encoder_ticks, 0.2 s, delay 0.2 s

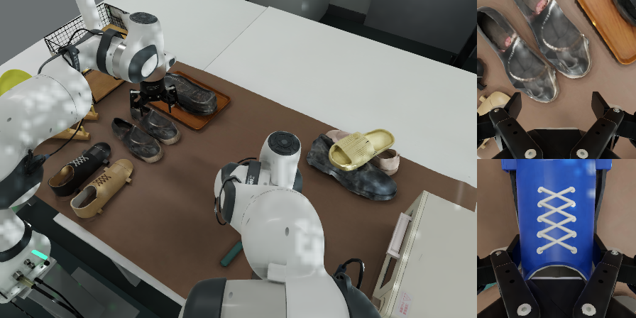R joints 26 -1 -2 -138 6 147 -30, 473 -175 77, 11 15 -98, 78 -62 -1, 72. L joints 80 -39 -88 -113 -36 107 -37, 532 272 153, -4 9 -100, 73 -68 -9, 87. Camera -6 -375 965, 51 31 -80, 52 -85 1
2349,2036,2025,477,2115,3722,1708,72,2957,1599,1049,759,1637,3262,1624,87

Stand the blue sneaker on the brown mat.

2376,2000,2094,427,2022,3759,2043,33,2761,1640,1193,615,1649,3271,1777,88
